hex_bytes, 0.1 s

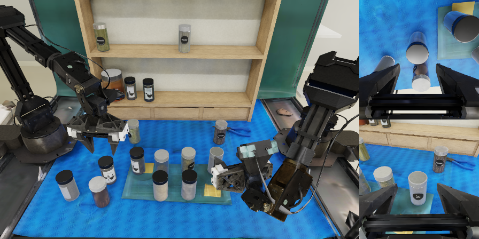R 144 470 462, -26 24 94, 96 -1 27, 62. L -209 468 484, 0 100 0, 99 0 -12, 53. Camera 603, 1 59 81, 100 -2 0

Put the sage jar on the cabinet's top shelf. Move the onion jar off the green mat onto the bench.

7F67FF81C80080080000480080080080080080021E
